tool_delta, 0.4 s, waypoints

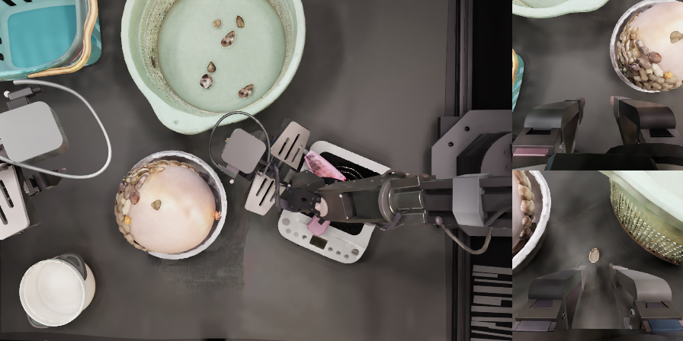R -72 662 19, -62 70 35, 48 -2 88, 25. L -298 475 -2, 16 98 8, 43 1 -90, 27. Camera 689, -8 100 -3, 100 8 0

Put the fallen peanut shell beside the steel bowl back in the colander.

R503498530501501501499 L500500500500500500501
